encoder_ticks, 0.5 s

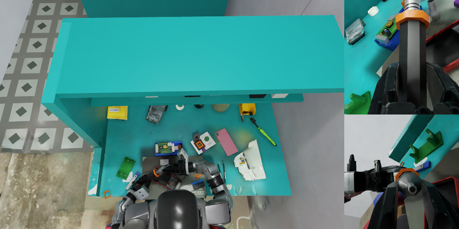R joints -19 -19 19 -1 46 57 47, 193 40 109, -1 98 -19, 57 -15 -80, 24. L joints 36 27 0 -9 15 -34 -24, 155 125 67, 73 -58 -37, -68 -57 -45, 28. Camera 9 27 1188, 39 -2 -92, -3 -100 1
1832,1835,2266,2038,2577,2691,2578,24,2454,2358,2053,1945,2223,1657,1779,28

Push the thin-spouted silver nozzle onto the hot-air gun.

1833,1836,2266,2038,2575,2687,2581,46,2451,2359,2053,1948,2222,1658,1780,12
